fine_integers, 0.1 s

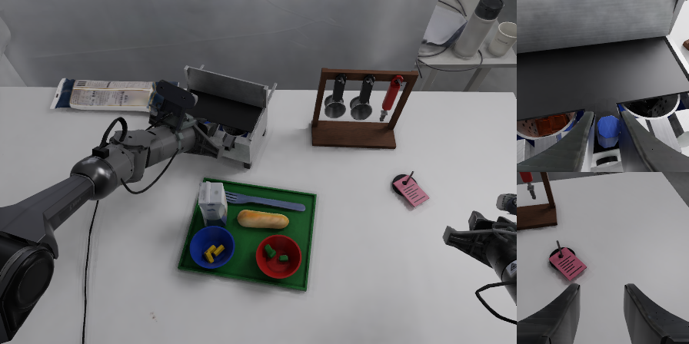R 293 -369 184, 80 -19 -57, -24 -97 -1, 31. L 537 88 113, 71 -43 -55, -52 -85 -1, 15. Camera 39 -18 722, 54 0 -84, 0 -100 0
29342,-36919,18414,26792,-3264,13956,3104,53689,8761,11298,24692,-7000,13259,1497

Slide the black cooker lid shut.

29333,-36907,18396,26795,-3259,13950,3148,53884,9273,11164,24807,-6883,13177,601
